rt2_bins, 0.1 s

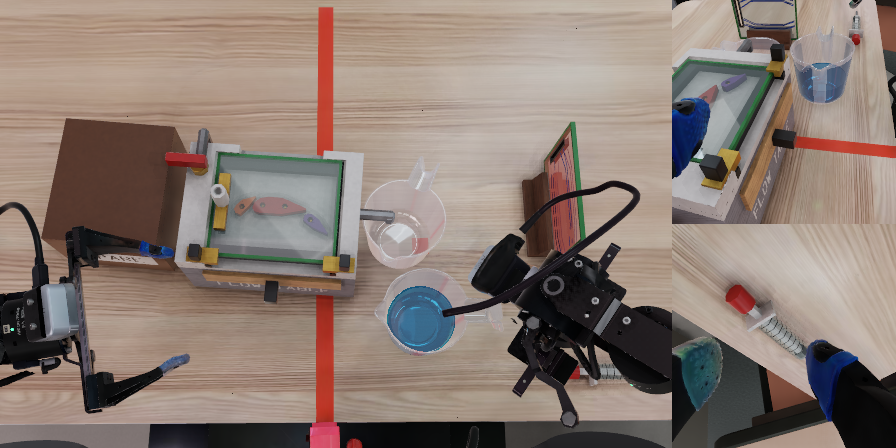R 170 -253 102, 2 -29 -96, 79 -58 19, 41. L 182 135 194, 18 -98 -10, -98 -17 -9, 94. Camera 44 -13 896, 29 0 -96, -1 -100 0

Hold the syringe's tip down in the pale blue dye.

0 122 124 126 124 133 141 143 128 128 128 128 128 128 1
